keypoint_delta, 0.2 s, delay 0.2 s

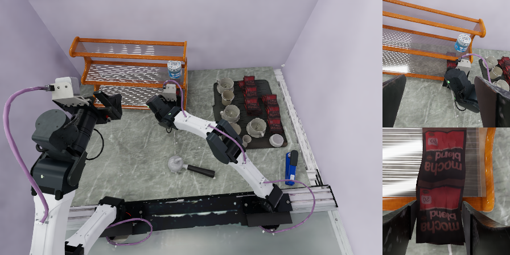R -99 905 580, 7 51 86, 100 -2 -7, 57. L -253 514 359, 8 8 99, 97 -24 -6, 88. Camera 957, 0 89 45, 100 0 0

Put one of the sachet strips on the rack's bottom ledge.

R500509504512500496476502501 L500500500
